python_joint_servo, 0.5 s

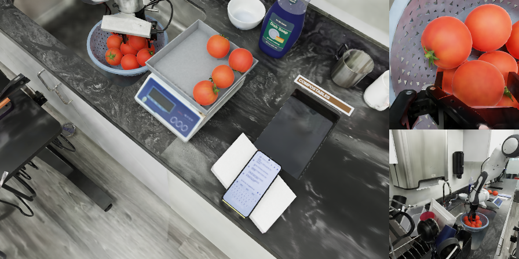R joints -17 49 -2 -113 6 161 -56, 549 -192 -74, 0 0 -100, -50 86 0, 80. Camera 135 -717 672, 35 22 -91, 63 -78 6
arm.servo_j([-0.294, 0.854, -0.035, -1.965, 0.106, 2.815, -0.970])
arm.gripper.move(0.080)

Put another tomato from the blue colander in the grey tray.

arm.servo_j([-0.290, 0.850, -0.039, -1.970, 0.106, 2.815, -0.970])
arm.gripper.move(0.039)
